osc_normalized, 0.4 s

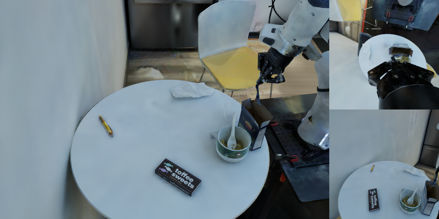R 369 44 272, 12 -27 -95, -19 94 -29, 1. Camera 847 787 922, -14 -71 -69, -98 18 1

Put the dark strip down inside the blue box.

[0.006, -0.003, -0.165, 0.000, 0.000, 0.000, 1.00]
